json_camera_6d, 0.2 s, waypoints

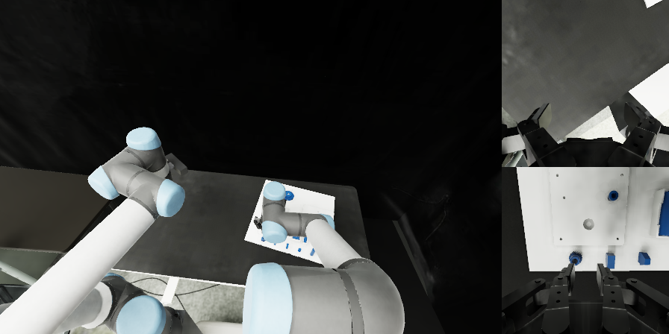R 75 284 965, -2 71 71, 95 23 -20, 27. L -291 122 794, -3 68 73, 71 53 -47, 85. Camera 964, 3 -70 -71
{"right": {"position": [0.075, 0.284, 0.965], "rotation": [0.300, -0.671, 0.678, 0.954, 0.228, -0.197], "gripper": 0.027}, "left": {"position": [-0.291, 0.122, 0.794], "rotation": [0.702, -0.505, 0.502, 0.712, 0.526, -0.466], "gripper": 0.085}}

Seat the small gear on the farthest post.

{"right": {"position": [0.059, 0.297, 0.986], "rotation": [0.300, -0.672, 0.677, 0.954, 0.232, -0.192], "gripper": 0.027}, "left": {"position": [-0.291, 0.122, 0.794], "rotation": [0.702, -0.505, 0.503, 0.712, 0.526, -0.466], "gripper": 0.085}}
